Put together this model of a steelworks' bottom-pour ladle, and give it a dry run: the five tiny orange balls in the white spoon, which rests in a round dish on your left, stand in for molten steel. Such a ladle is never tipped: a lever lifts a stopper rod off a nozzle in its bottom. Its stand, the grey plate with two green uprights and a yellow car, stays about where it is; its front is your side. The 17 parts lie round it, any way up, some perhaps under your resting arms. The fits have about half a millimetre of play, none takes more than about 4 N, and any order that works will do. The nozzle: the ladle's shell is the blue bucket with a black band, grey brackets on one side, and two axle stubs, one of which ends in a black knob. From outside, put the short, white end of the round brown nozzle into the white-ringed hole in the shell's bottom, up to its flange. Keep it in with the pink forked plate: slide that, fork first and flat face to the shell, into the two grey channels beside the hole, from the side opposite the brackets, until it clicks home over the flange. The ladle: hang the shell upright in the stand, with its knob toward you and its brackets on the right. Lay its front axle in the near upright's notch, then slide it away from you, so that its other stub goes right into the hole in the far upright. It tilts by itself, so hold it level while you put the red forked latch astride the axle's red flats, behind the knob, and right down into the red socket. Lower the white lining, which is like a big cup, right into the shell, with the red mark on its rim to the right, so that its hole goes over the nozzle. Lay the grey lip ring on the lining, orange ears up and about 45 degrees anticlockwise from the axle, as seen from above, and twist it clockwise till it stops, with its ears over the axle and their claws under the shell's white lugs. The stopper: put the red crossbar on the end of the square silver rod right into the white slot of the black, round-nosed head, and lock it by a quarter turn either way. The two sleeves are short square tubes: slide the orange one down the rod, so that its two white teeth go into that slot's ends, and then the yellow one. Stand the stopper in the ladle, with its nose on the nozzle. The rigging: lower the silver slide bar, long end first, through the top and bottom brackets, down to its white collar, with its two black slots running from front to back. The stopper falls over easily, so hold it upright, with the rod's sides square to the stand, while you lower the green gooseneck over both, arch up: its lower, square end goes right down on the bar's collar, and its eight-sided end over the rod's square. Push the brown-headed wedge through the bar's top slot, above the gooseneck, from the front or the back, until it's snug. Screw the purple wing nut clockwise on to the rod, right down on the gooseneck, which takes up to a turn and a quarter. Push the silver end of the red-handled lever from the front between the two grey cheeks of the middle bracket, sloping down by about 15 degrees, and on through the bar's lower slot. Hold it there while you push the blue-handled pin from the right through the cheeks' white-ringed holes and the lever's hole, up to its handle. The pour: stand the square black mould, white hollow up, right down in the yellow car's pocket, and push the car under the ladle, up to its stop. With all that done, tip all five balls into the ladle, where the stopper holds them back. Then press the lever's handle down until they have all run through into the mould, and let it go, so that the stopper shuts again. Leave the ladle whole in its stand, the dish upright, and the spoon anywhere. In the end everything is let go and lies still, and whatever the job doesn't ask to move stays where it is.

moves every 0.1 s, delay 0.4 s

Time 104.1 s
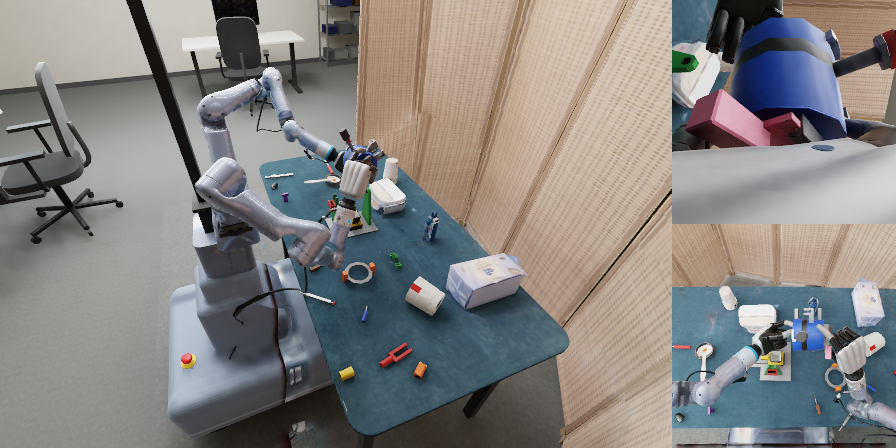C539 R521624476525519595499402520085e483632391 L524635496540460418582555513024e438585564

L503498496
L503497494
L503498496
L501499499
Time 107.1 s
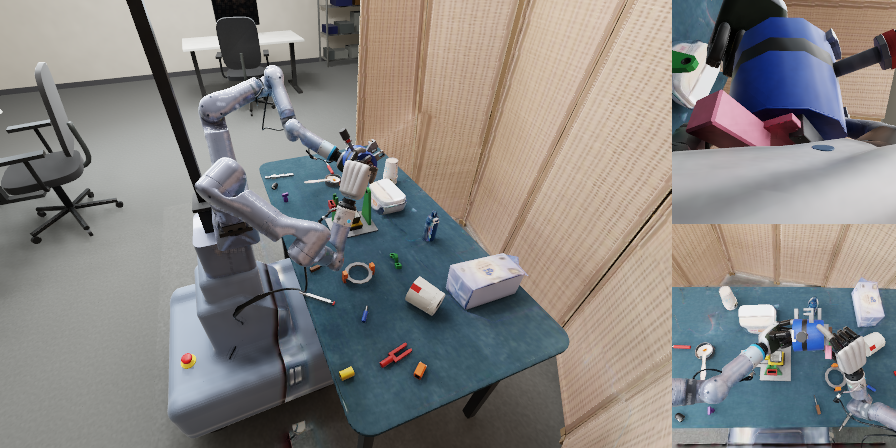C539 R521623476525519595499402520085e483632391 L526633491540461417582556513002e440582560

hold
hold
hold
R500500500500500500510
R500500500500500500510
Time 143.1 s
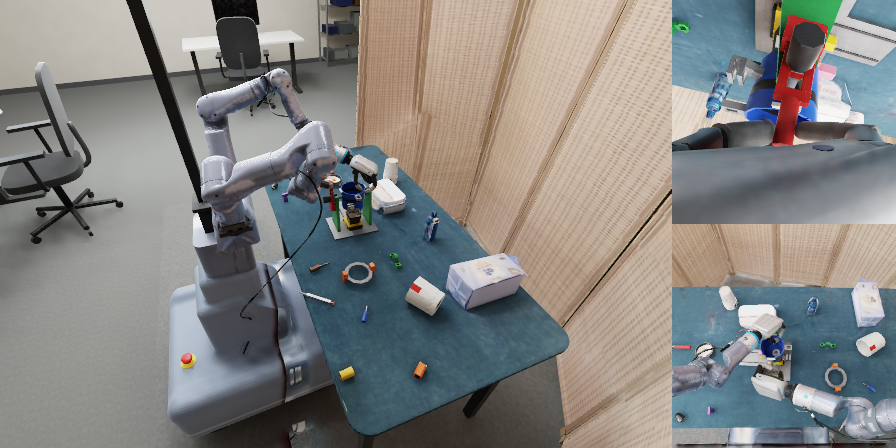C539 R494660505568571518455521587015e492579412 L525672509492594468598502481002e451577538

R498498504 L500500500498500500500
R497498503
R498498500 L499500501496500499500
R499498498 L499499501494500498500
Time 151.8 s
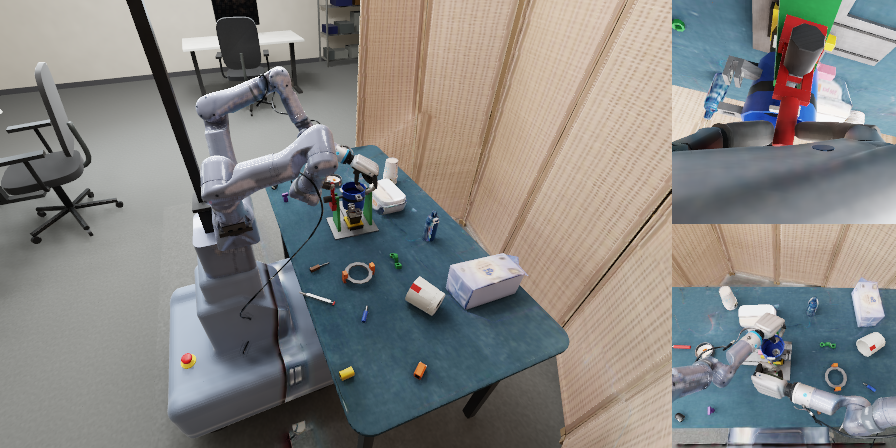C539 R495662506569570518456521587015e493582413 L526672509491596472598504482002e451575535

L501500500499500500500
hold
hold
hold
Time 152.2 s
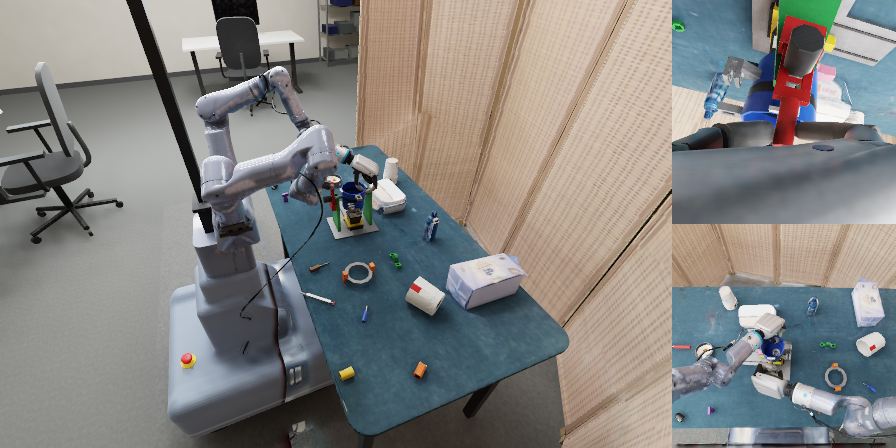C539 R495662506569570519456520587015e493582413 L526672509491596473598504482002e451575534

hold
R500500500500500500494
R500500500500500500494
hold
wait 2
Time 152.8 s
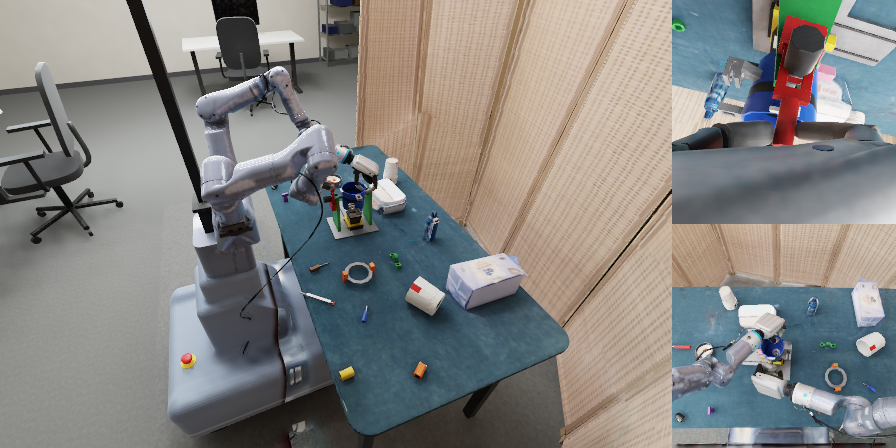C539 R495662506569570518456521587015e493582413 L526672509491596472598504482002e451575535

hold
R500500500500500500488
R500500500500500500488
R500500500500500500491
R500500500500500500491
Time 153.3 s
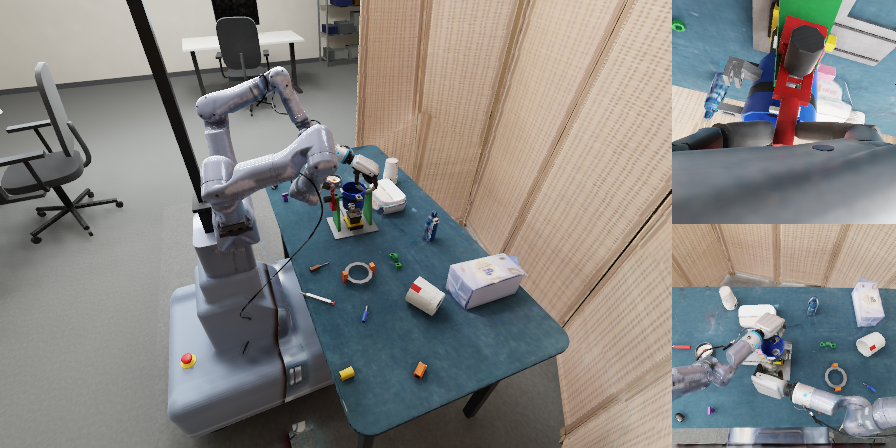C539 R495662506569570518456521587015e493582413 L526672509491596472598504482002e451575535

R500500500500500500491
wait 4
R500501500
R500503500
R500504500
R500504499499500500491
R500504497
R500500500500500500491
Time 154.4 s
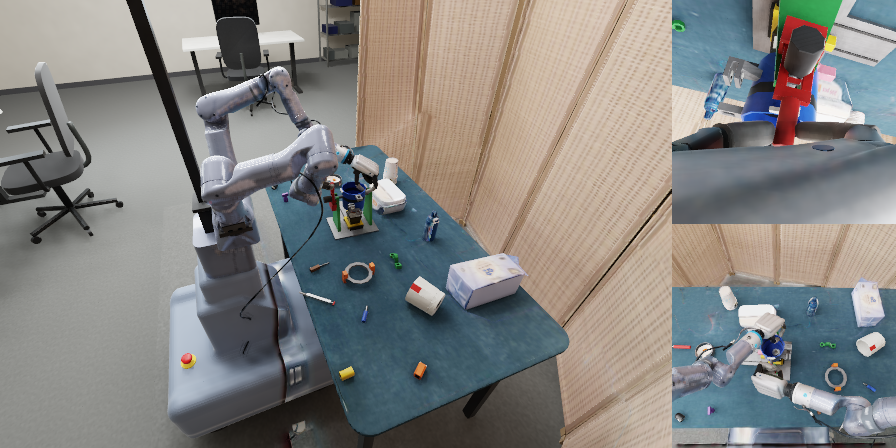C539 R495662506569570518456521587014e493582413 L526672509491596472598504482002e451575535

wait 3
R500502499
R500503499
R499504499
R499505499499500501491
R499505498498500501491
R499505496
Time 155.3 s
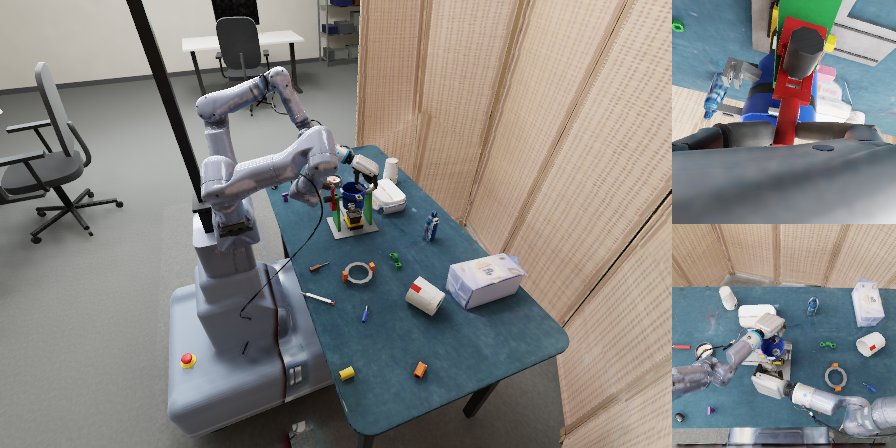C539 R495663506569570519456520587014e493582413 L526672509491596472598504482002e451575535

R500500500500500500491
hold
hold
hold
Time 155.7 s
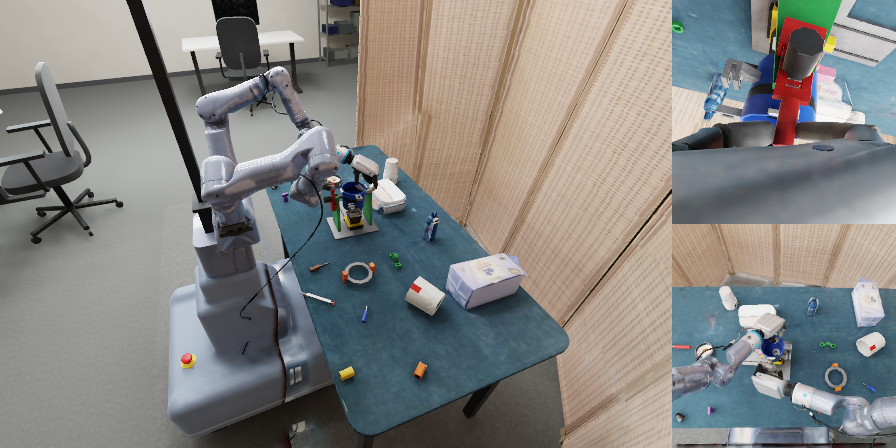C539 R495663506569570519456520588014e493583413 L526672509491596472598504482002e451575535

hold
R500500500
R499500499
R498500498
R498500498
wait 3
R499501499
R499502499499499500491
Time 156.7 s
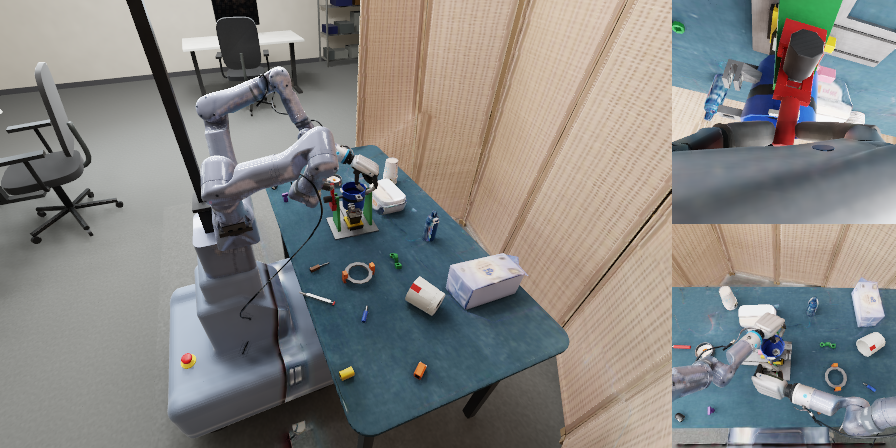C539 R495663506569570518456520588014e493583413 L526672509491596472598504482002e451575535

R500503499
R500504499
R500505499
R499507498498501502491
R498507497497501502491
R498506497497501502491
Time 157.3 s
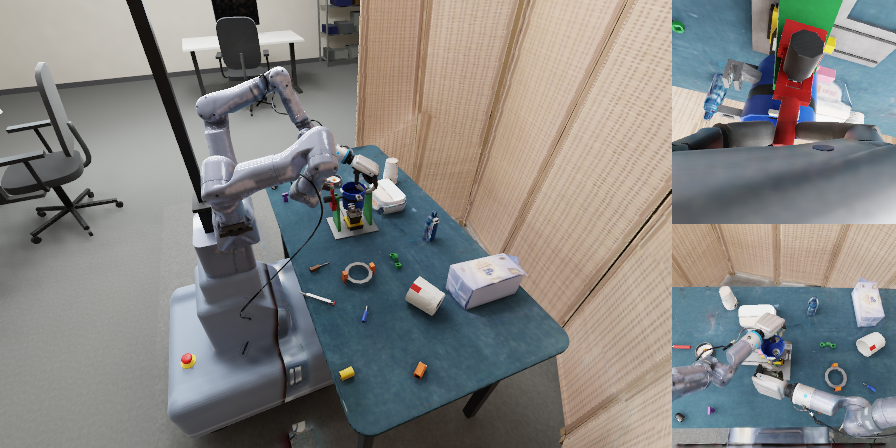C539 R495663506569570519456520587014e493583413 L526672509491596472598504482002e451575535

R498506497
R498505497
R498505497
R498505497
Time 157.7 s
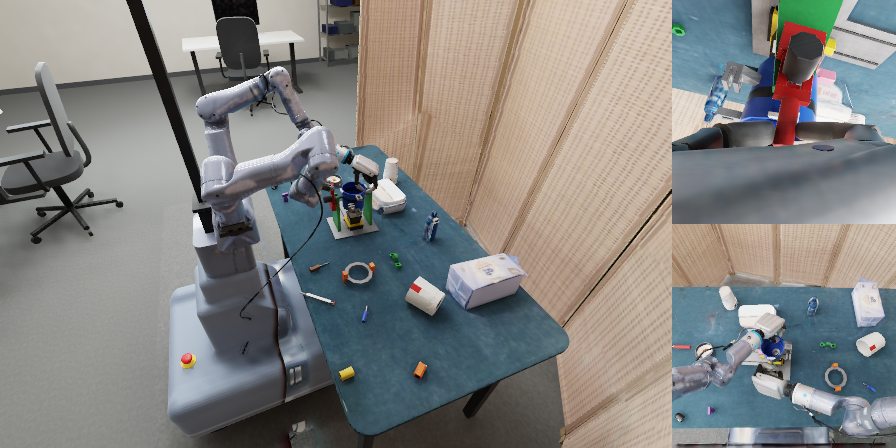C539 R495663506568571518456521588014e493583414 L526672509491596472598504482002e451575535

R498505497
R498505497
R498505497
R498505497
R499505498 L500500500500500500514
R500505498 L500500500500500500507
R500505498
R499504498
R499504498 L500500500500500500511
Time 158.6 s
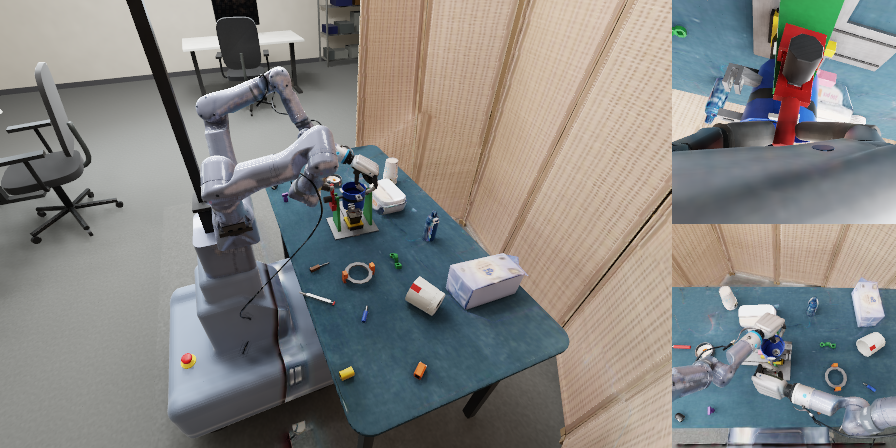C539 R494664506568571517456521588014e493582414 L526672509491596472598504482003e451575535

R499504498 L500500500500500500511
R499504498 L500500500500500500505
R499504498
R499504498
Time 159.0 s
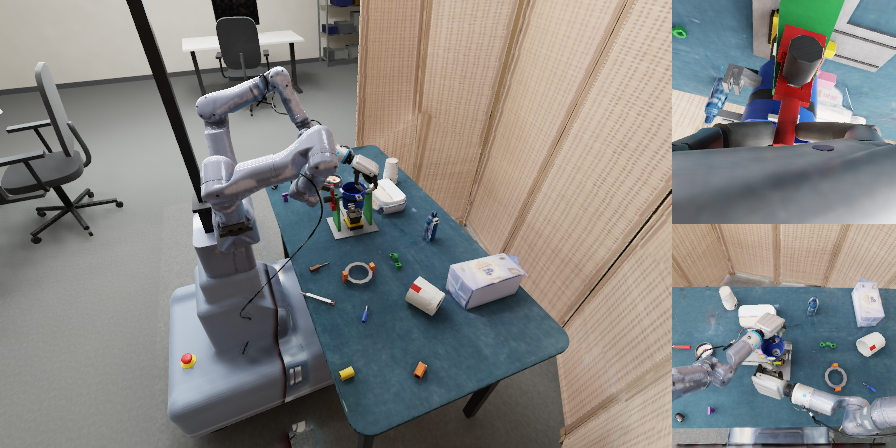C539 R494664506568571517456521587014e493582414 L526672509491596472598504482005e451575535

R499504498
R500504498
R500504498
R499504498
R499504498
R499504498
R499504498
R500504498
R500504498
R499505498
R499506498
R500506498
R500500500500500500491
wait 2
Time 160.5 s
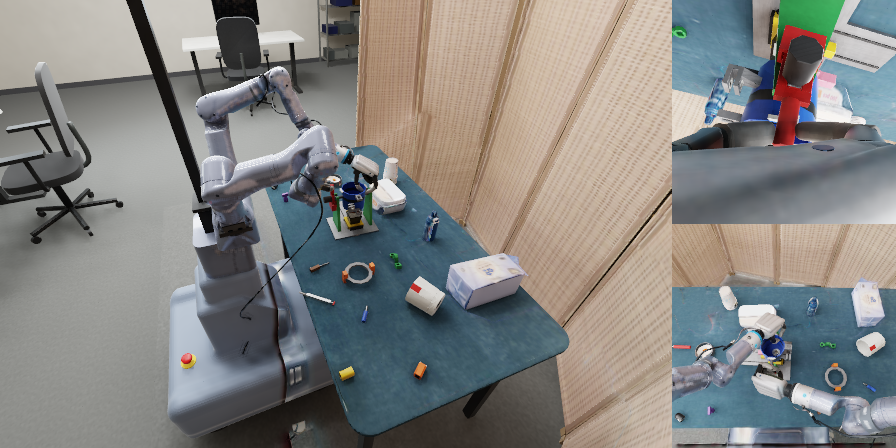C539 R494664506568571517456521587014e493582414 L526672509491596472598504482008e451575535

hold
R500500500500500500514
R501499501500500500507
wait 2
R500500501500500500511
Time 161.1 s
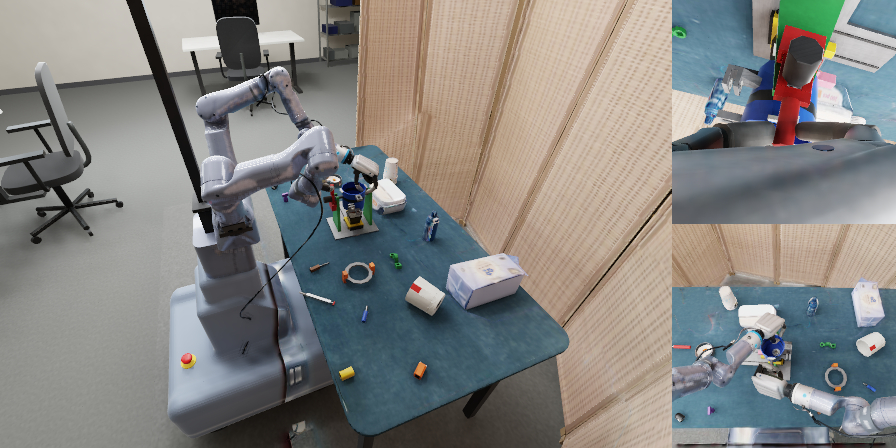C539 R494664506568571517456521587014e493583414 L526672509491596472598504482008e451575535

R500500501500500500511
R501499501500500500506
R501497502
R501497501
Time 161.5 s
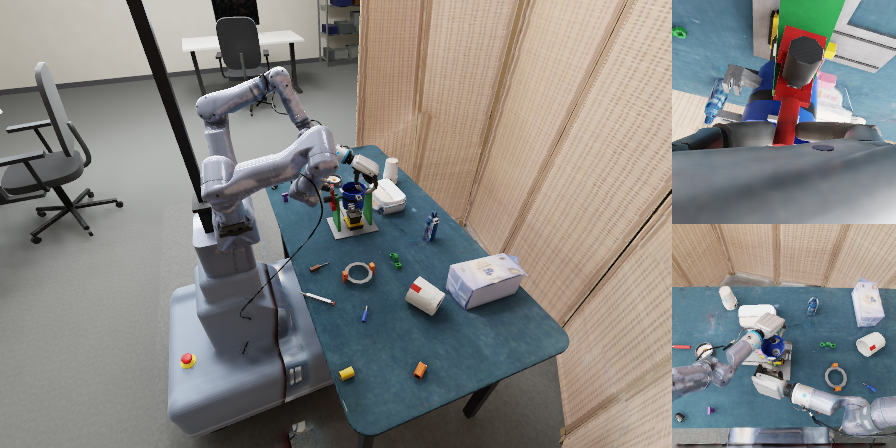C539 R494664506568571517456521587015e493582414 L526672509491596472598504482008e451575535

R500498501
R500491501
R500485500
R500476501
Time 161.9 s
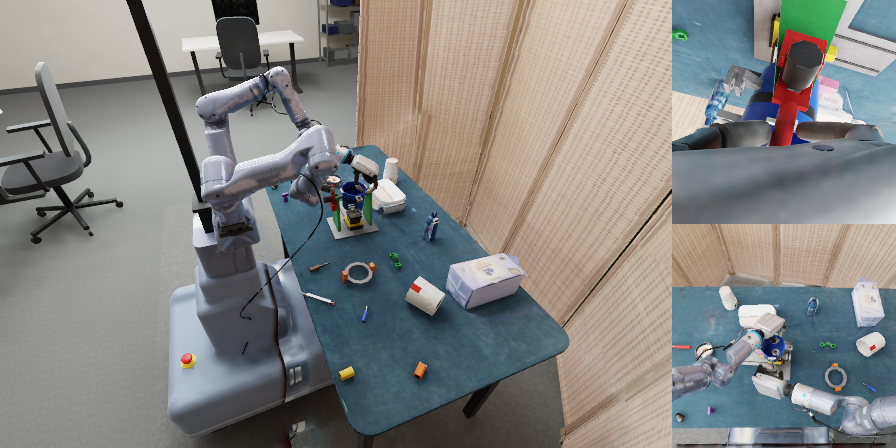C539 R494665506568572516456522587019e493582414 L526672509491596472598504482008e451575535

R500471500
R500481501
R500494500
R499501499
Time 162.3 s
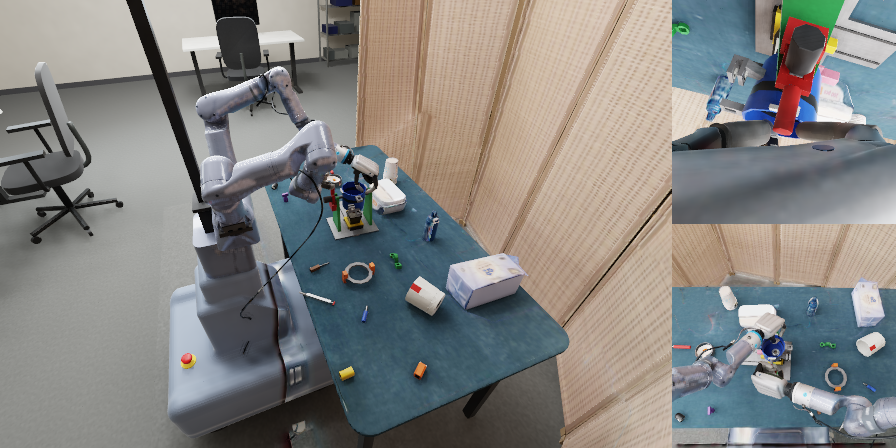C539 R495659506568572516456522587019e491578413 L526672509491596472598504482008e451575535

hold
L499493498
L499486497
L500477495
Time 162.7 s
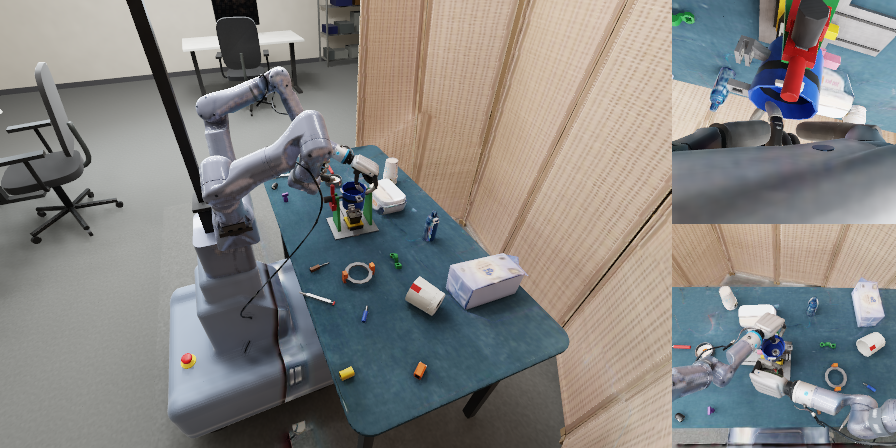C539 R495654506568571517456521587019e489573411 L526672509491596472598504482008e451575535

L499472493
L500482495
L499495498
L498502500
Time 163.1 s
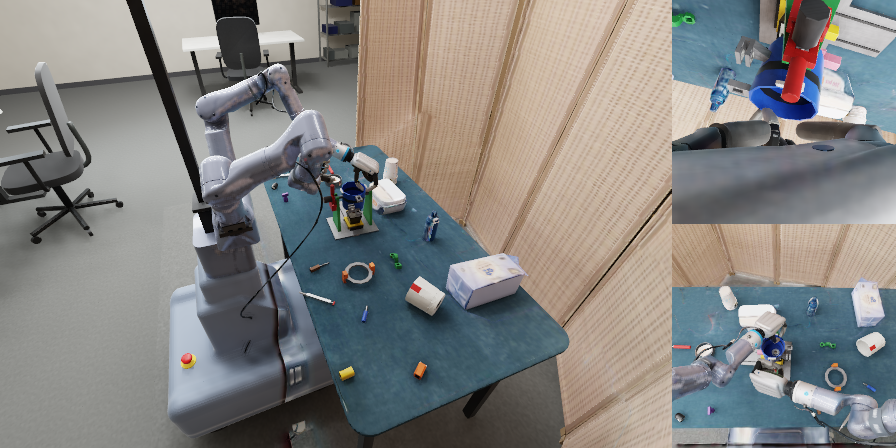C539 R495654506568572516456522587019e489573411 L526669508491596472598504482008e450572534

hold
hold
L500500502500499500500e500501501
L504500506499497499500e501503503
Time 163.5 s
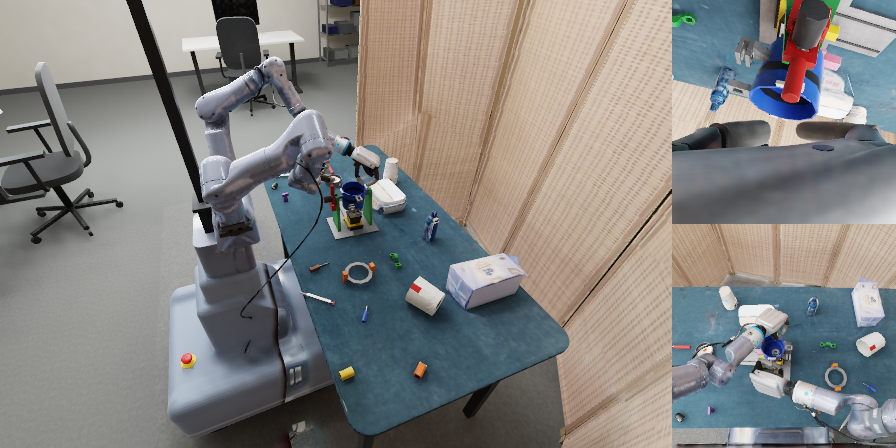C539 R495654506568572516456522587019e489573411 L526663507491596472598504482008e448567533

L509500512497493497500e502506505
L513501521496489496500e503510508
L515502529496486495500e503512510
L516503539496482495500e503515512
L514506549496479495500e503517514
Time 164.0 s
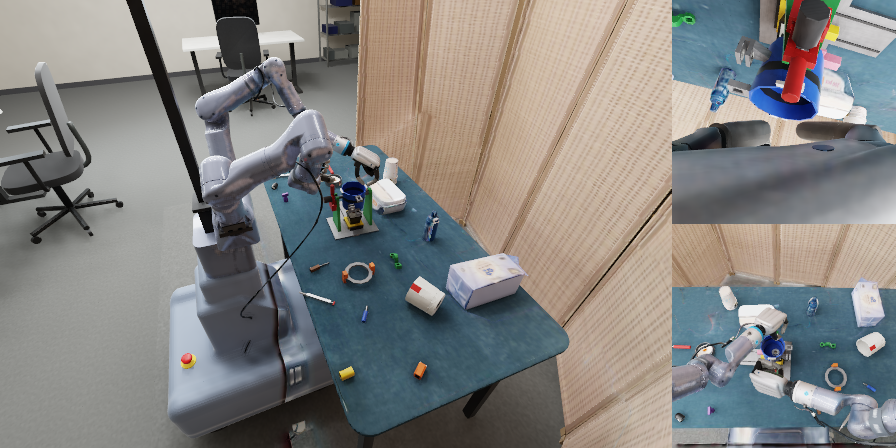C539 R495654506568572516456522587019e489573411 L527663508493595471599503485008e448567534

L510509560497475495500e503520515
L502514570499472496500e502522516
L491519578500469498500e501523517
L477525584502467501500e499524518
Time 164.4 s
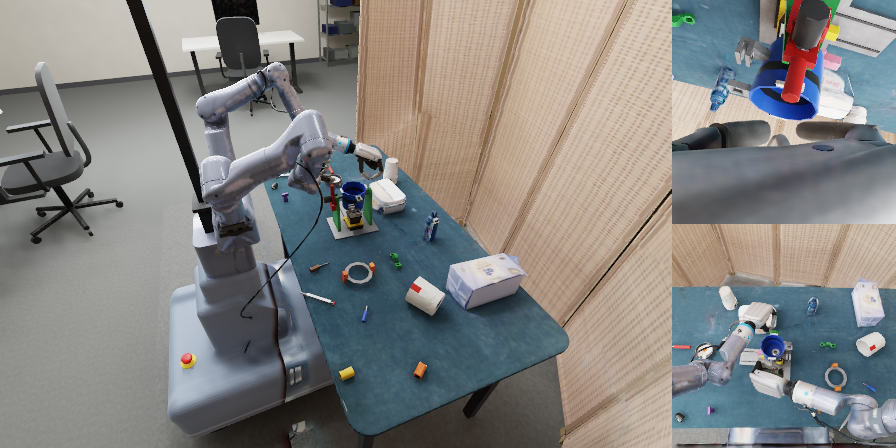C539 R495654506568572516456522587019e489573411 L532664522506594467600496506008e449573538

L462530586503466504500e498525518
L447534584504465506500e496525518
L432536578504465509500e495526517
L418536568504465513500e494524516
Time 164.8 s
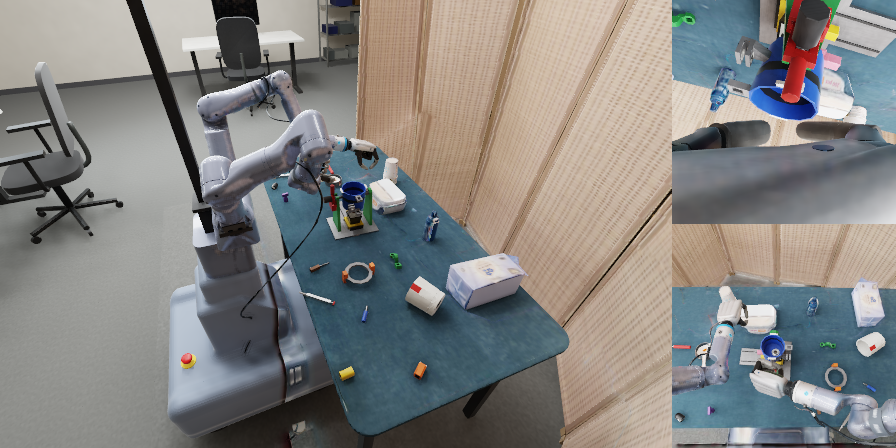C539 R495654506568572516456522587019e489573411 L531670551523594473589491545008e450581545

L409534557504466515500e492524516
L404532543503468517500e492523515
L403528529502471518500e491522513
L408521516501474518500e491519511
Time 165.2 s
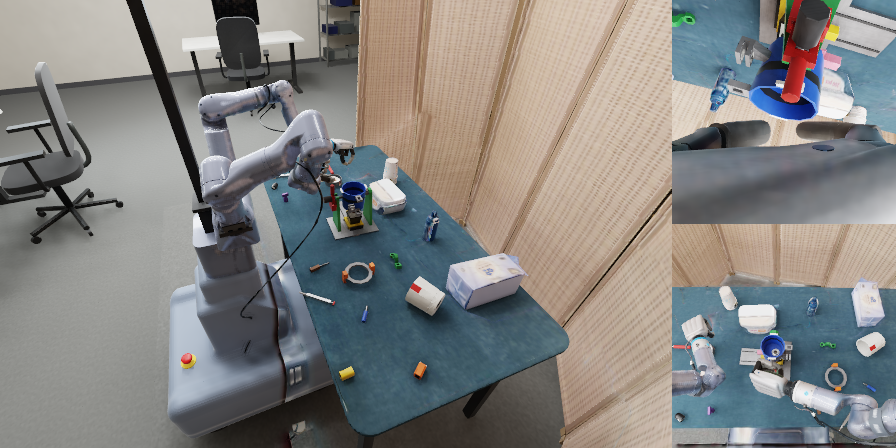C539 R495654506568572516456522587019e489573411 L506684584520597491558496582008e448591552

L415516506500477517500e491517510
L427511499500480515500e492515508
L440507495499484513500e493512506
L457504494499489510500e495508505
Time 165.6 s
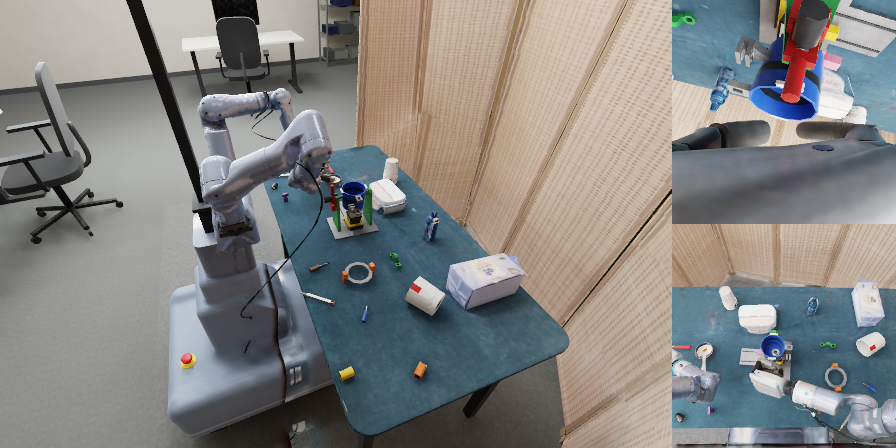C539 R495654506568572516456522587019e489573411 L467696599497600499518502598008e445600557

L475501496499493506500e497505503
L490501498500497502500e499502501
L497500500
hold
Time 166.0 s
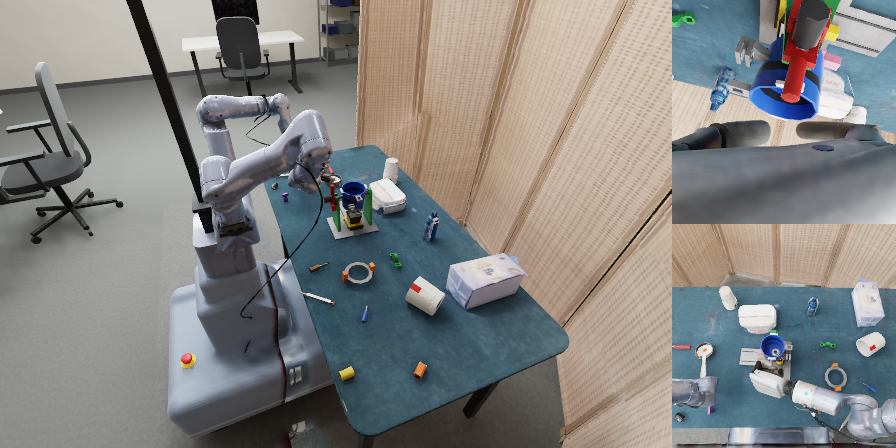C539 R495654506568572516456522587019e489573411 L439700598477597494492504600008e442605560

hold
hold
L494503507501497501515
L489506511501494502515
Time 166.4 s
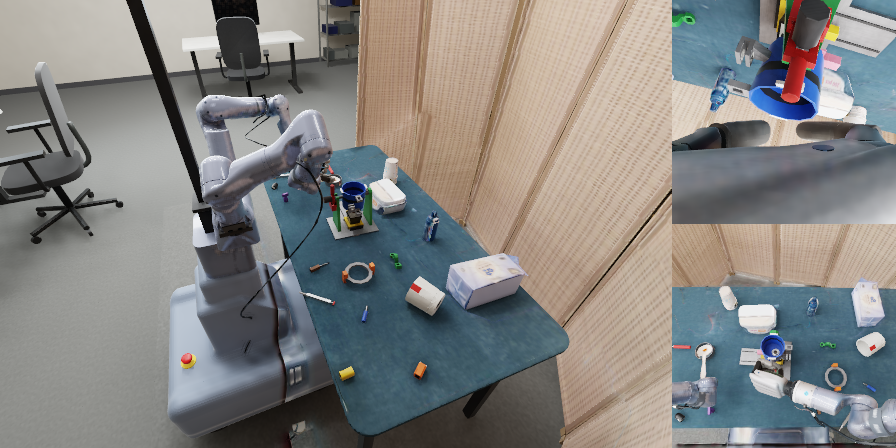C539 R495654506568572516456522587019e489573411 L435700597474596492487504599008e441607560

L489507511502493501508
L494505506501496500500
L495504504500497501508
L494504505500497501508
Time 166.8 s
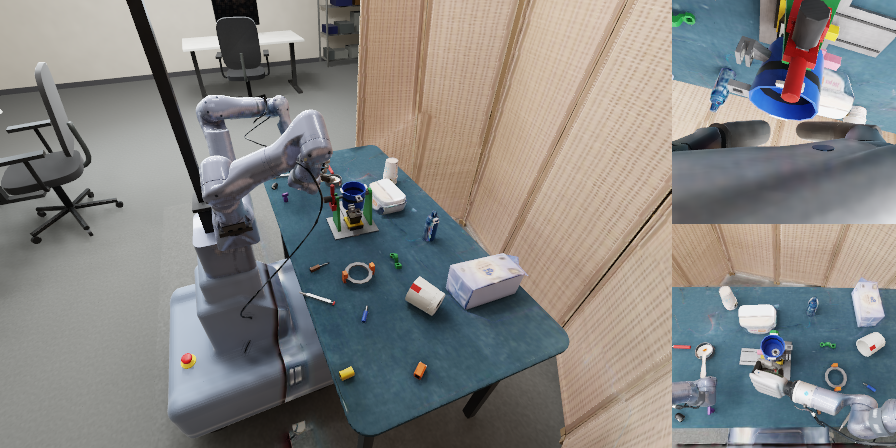C539 R495654506568572516456522587019e489573411 L433701599473596493485503599016e441608561

L494504506501497500505
L494504505501497500500
L495504505501497501500
L495504505500497501500
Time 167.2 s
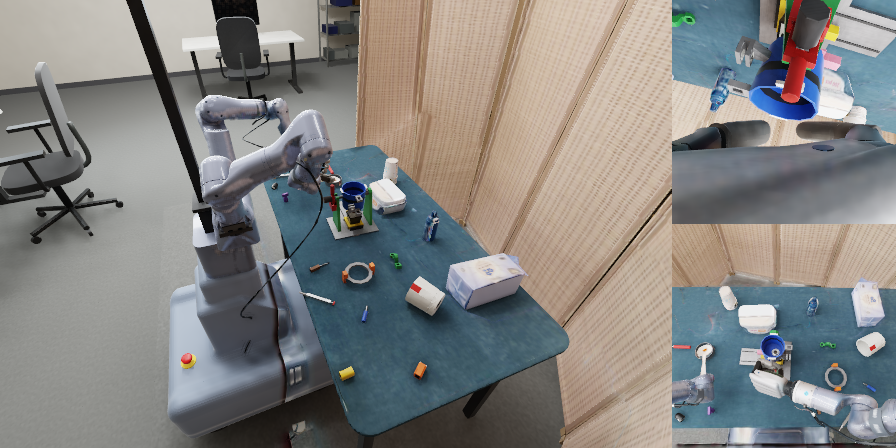C539 R495654506568572516456522587019e489573411 L430703602473596492479502598023e440610561

L496503504500497500500
L497502502
hold
hold
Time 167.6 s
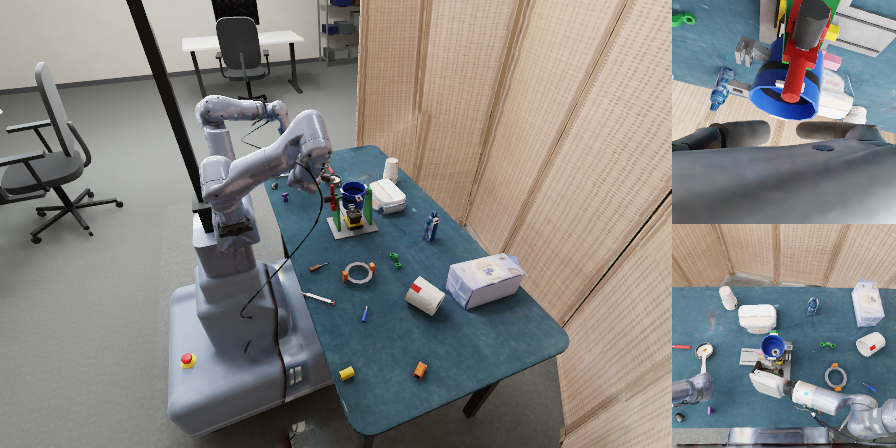C539 R495654506568572516456522587019e489573411 L428704604472596493475500597024e439612561

hold
hold
R508500488500503499500
R516499475499506499500
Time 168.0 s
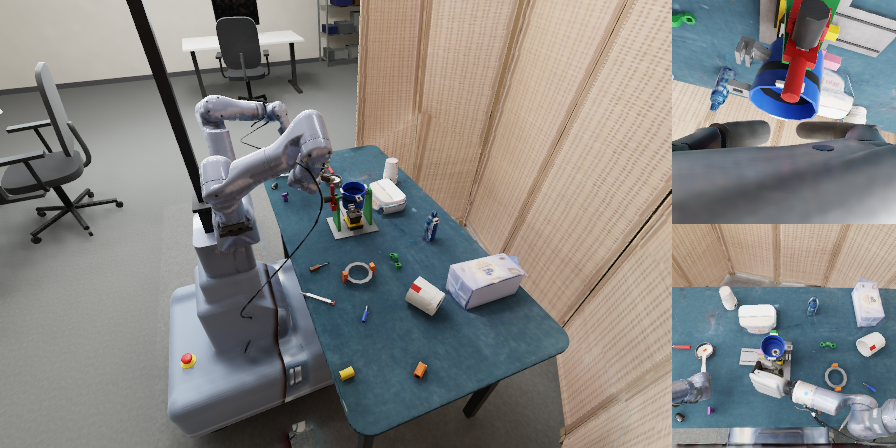C539 R495654506568572516456522587019e489573411 L427704604472596492473500596024e438613561

R521500468499508499500
R514499479499505499500
R514502479499505499500
R517503474498506499500
R521505469498508499500
R513503480499505499500
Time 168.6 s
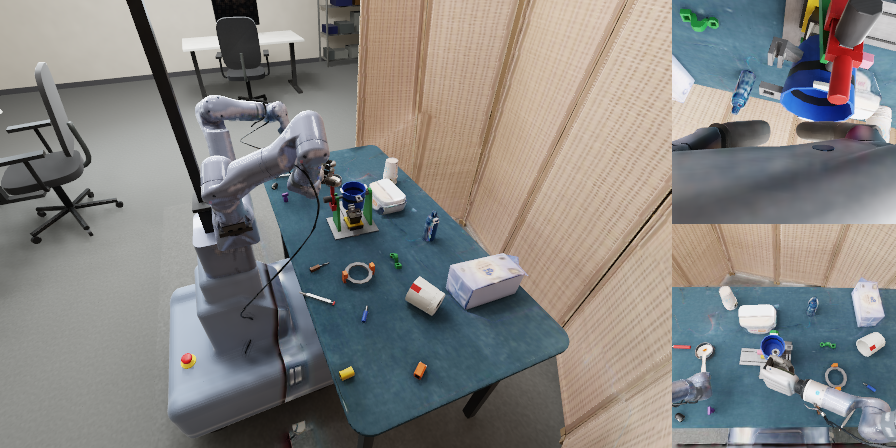C539 R501654497570571511463523590019e488571405 L427705604472596492473500596024e438613561

R512506480498505499500
R516508475497507498500
R520511469497509498500
R513507479498505499500
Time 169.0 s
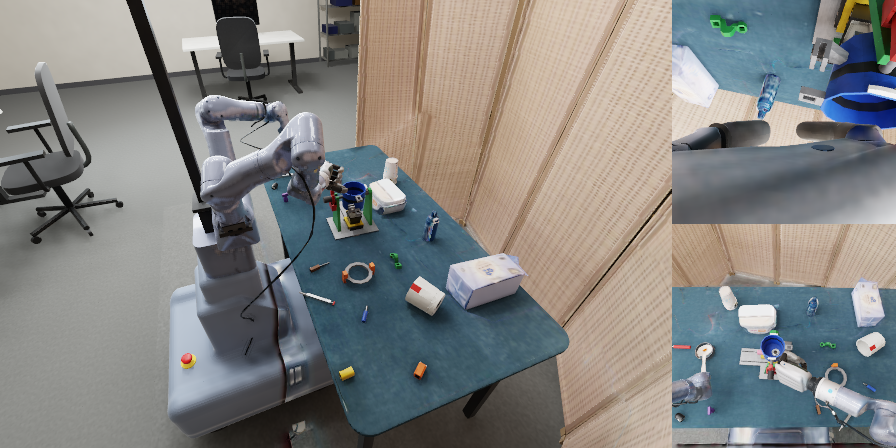C539 R508654488572570503471525592020e487570400 L427705604472596492473500596024e438613561

R512509480498505498500
R516511475497507497500
R518516470496509498500
R512510481498506499500
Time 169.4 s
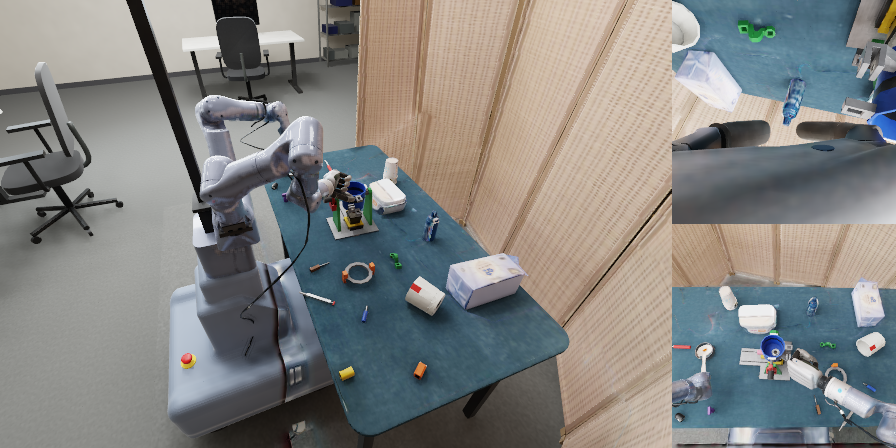C539 R514657479573568495480529594020e486571397 L427705604472596492473500596024e438613561

R511511480498506499500
R515513475497507497500
R518517470496509497500
R512512480497506498500
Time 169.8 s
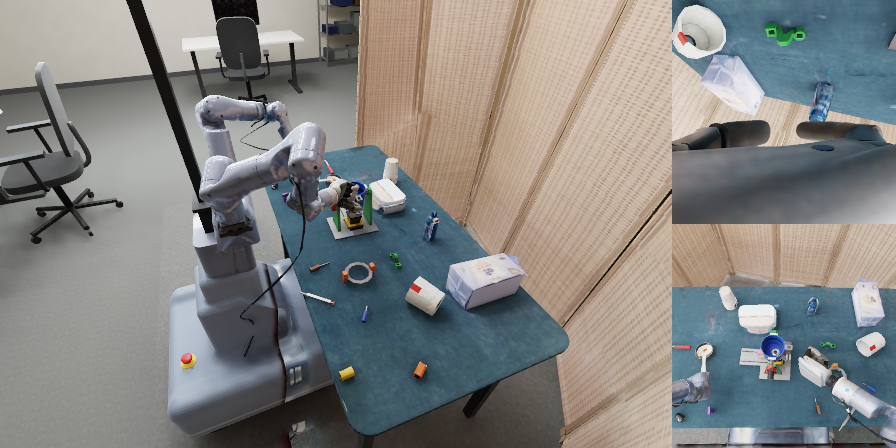C539 R520661469575564486490533594020e487573395 L427705604472596492473500596024e438613561

R511512480497506498500
R514513475497508497500
R517517469496510497500
R511511480497506498500
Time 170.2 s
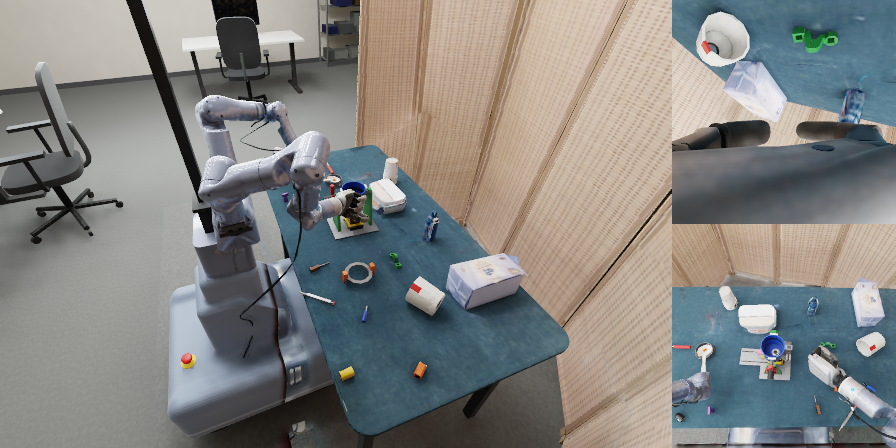C539 R527667460576560475501537593020e488577394 L427705604472596492473500596024e438613561

R511512480497506498500
R514514476497508496500
R516518469496510496500
R510512480497506498500
